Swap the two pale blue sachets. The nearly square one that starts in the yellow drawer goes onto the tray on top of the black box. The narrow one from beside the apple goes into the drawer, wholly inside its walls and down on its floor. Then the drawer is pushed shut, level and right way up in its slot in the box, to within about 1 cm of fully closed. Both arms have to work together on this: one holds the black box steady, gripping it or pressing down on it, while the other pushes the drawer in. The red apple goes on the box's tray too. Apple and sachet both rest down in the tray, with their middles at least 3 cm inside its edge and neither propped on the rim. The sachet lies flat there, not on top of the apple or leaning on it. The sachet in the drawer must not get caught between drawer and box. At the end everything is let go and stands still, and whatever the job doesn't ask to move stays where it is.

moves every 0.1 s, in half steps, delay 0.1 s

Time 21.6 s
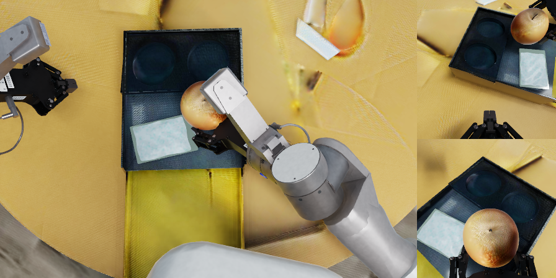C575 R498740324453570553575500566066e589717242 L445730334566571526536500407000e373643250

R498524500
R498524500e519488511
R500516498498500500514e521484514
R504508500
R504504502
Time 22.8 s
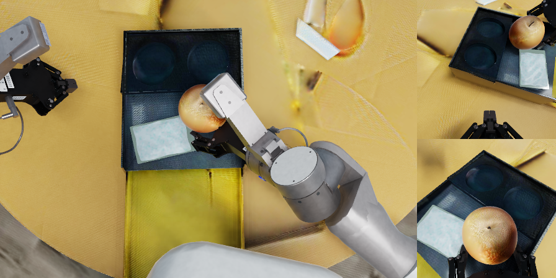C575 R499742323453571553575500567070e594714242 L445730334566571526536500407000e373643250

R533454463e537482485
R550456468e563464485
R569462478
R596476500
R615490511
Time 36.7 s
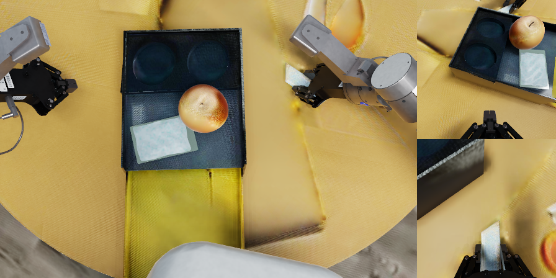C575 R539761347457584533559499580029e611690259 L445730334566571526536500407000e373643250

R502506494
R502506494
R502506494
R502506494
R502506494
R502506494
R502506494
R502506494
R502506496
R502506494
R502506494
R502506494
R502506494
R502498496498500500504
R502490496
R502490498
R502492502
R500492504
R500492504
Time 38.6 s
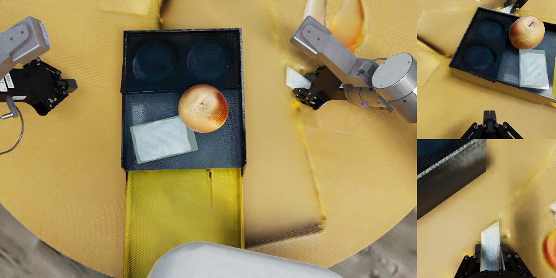C575 R540761346457585531559501580029e611690258 L445730334566571526536500407000e373643250

R500492504
R500492504
R498494504
R498496504
R500496504
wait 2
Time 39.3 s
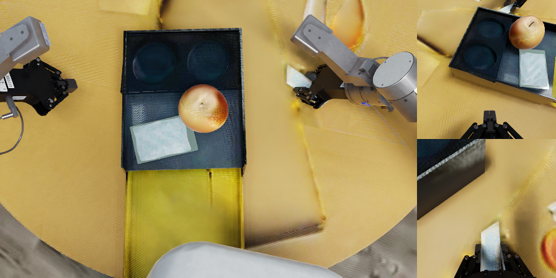C575 R540760346457585532559500580029e612690258 L445730334566571526536500407000e373643250

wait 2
R497486492
R497470486
R495438464
R494414448
R483422415500488500500
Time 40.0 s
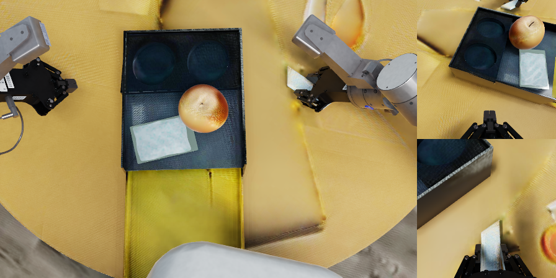C575 R538749340457585531560501580029e615687254 L445730334566571526536500407000e373643250

R479444387496478500500
R480464371494476500500
R482474369496476500500
R471480368494474500500
R463482368494472500500
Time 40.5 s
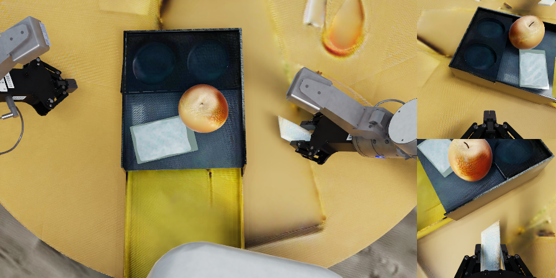C575 R531737306450585517539504592029e622682246 L445730334566571526536500407000e373643250

R435492385490474501500
R410500403488474501500
R382504425492478501500
R373508442498484498500
R371526446502488502500
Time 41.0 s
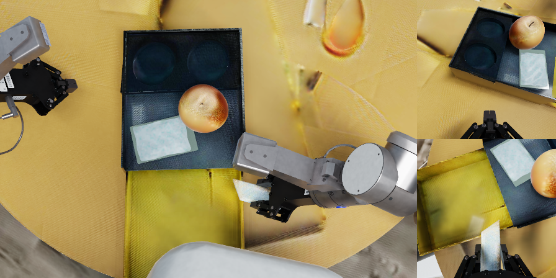C575 R510738289450586505525509596029e616688250 L445730334566571526536500407000e373643250

R382546449506492504500
R416564459506498502500
R443570464504500500500e461534509
R468556476504502500500e480516506
R483536483508504499500
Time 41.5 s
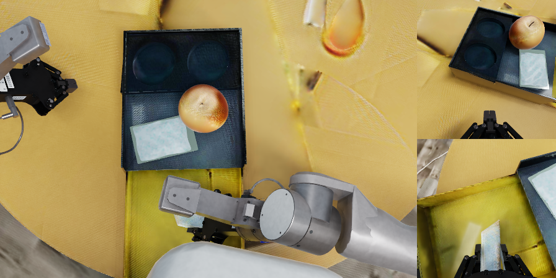C575 R491751281449585511524502597029e603700258 L445730334566571526536500407000e373643250

R491516493506502500500
R493508485e498500502
R498502496
hold
hold
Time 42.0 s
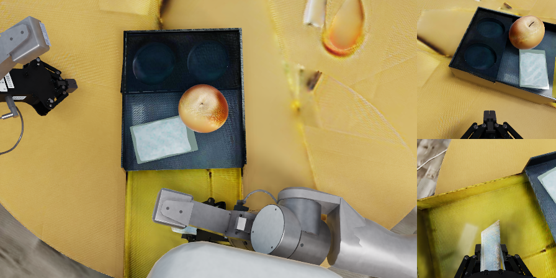C575 R489753280449585513525500597029e602701258 L445730334566571526536500407000e373643250

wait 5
R498508500
R496514498
R496522496
R494526494e499490514
R495524492e499486518
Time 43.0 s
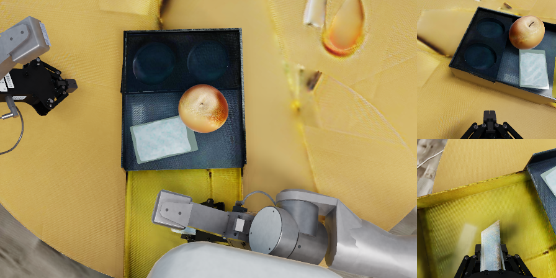C575 R489758280449585513525500597029e601701259 L445730334566571526536500407000e373643250

R498516498
R498508498500500500514
R498502500500500500513
R498500500500500502509
hold
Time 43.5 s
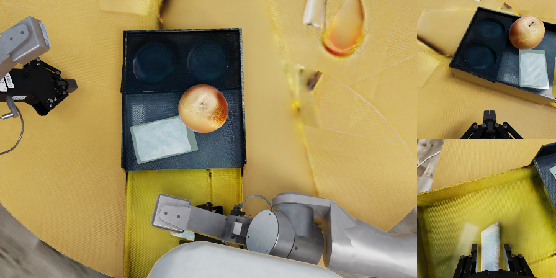C575 R488759280448584514525500597040e601700260 L445730334566571526536500407000e373643250

hold
hold
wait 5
R500486496496504500500
R502470494492508503500
R503452488481518512500
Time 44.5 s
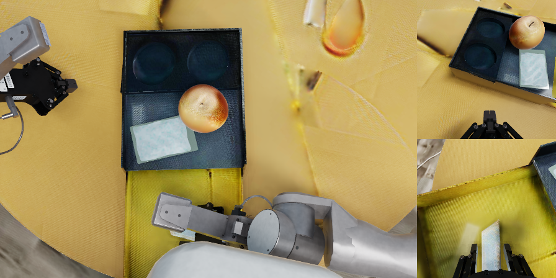C575 R489757279448585513528503596040e602700258 L445730334566571526536500407000e373643250

R507444481471528516500e524500470
R510458479465532517494e529496466
R512472479463534517494
R514484479461536519490 L512502505
R512488475461536519493 L525504508
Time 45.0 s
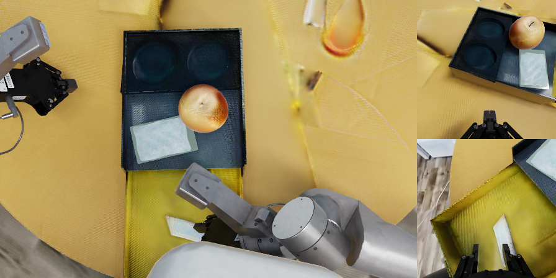C575 R491747273437578503550537578033e608700249 L446730335565571526536500407000e373649249

R516494475459536517490 L551508510500506498500
R509498483477522510493e522488470 L549506510e505674482
R511498485477522510500 L583490532503502490500e529650516
R510492477465530517494 L599500536504506496500
R516498477461534517494 L625504536502510494500
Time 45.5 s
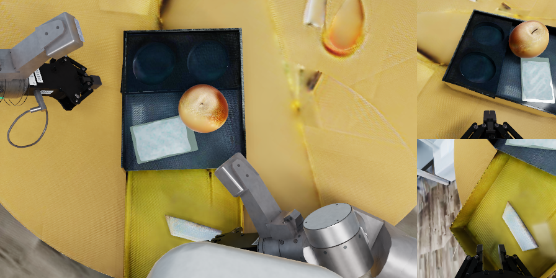C575 R493745268426567499560567544020e615697237 L463734339566572522532500405000e378679253

R516498473461534517491 L617506535502510496500
R514496471459536517494 L603508530502508496500
R516496471459536517492 L582518524500506498500
R516496471459534517495 L568526519
R515500465459534517489 L553528514
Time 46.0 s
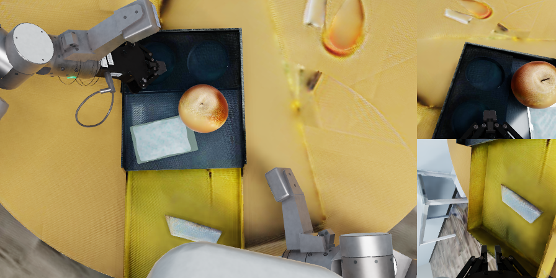C575 R496744262416555502555584502008e621690226 L483738345568571519527500404000e389695264

R515500459461534517492e518464448 L543528511
R513510437471524510500 L525522506
R510518419482514505500 L512518503
R503540440490504503500 L504514502
R501560468494500500500 L502514500
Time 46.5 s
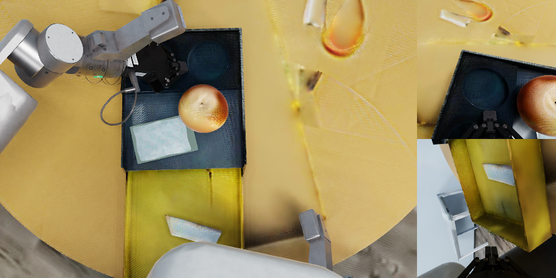C575 R499747249413548508545586475000e625684217 L488743347568571519527500404000e394699268

R500552494 L500510500
R498532496 L502506498
R496512498 L502506498
R498504496 L500506498
R498500496 L500506498
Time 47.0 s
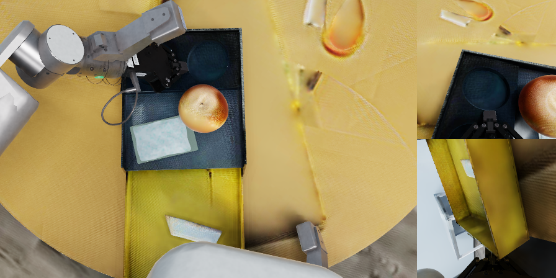C575 R499755248413548508545586475000e623687216 L489744347568571519527500404000e395699268

L500506498
L500506498
L500506498
L500504498
L500504498
L500504498
L500504498
L498504498
L498504498
L498504498
R499500512 L500506498
R500500524 L500506498
R500500550506502496500 L498506498
R499500564509504493500 L498506498
